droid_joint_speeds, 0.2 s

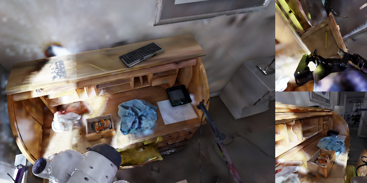R joints 38 28 10 -129 -22 155 7, 349 399 222, 4 -5 -100, -87 48 -6, 85. Camera 67 37 1334, 57 -17 -80, -27 -96 1

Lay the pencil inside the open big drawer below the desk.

[0.00, 0.00, 0.00, 0.00, 0.00, 0.00, 0.00, 0.00]
